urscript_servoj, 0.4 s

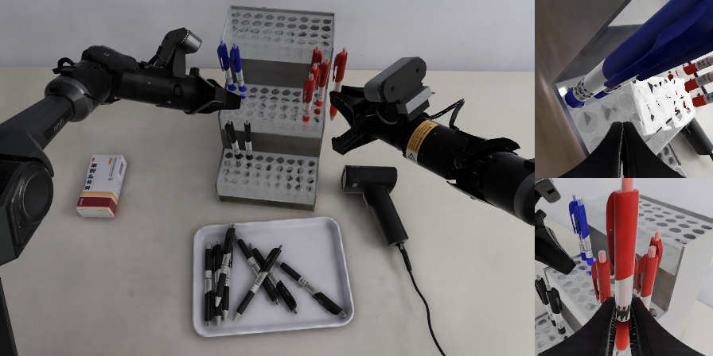R joints 15 101 -57 -56 -32 42, 452 -77 239, 70 66 -27, 69 -73 -1, 10. L joints -5 129 -98 -65 57 54, 505 96 165, 30 -78 -55, -52 -62 58, 0. Camera 12 5 718, 52 4 -85, 4 -100 -2
servoj([0.2653, 1.7709, -0.9899, -0.9764, -0.5499, 0.7310]) # right
rq_move(230) # right
servoj([-0.0850, 2.2487, -1.7111, -1.1408, 0.9863, 0.9374]) # left
rq_move(255) # left

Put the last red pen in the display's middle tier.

servoj([0.2755, 1.8440, -1.0462, -0.9518, -0.5822, 0.6926]) # right
rq_move(255) # right
servoj([-0.0858, 2.2613, -1.7169, -1.1137, 0.9866, 0.9150]) # left
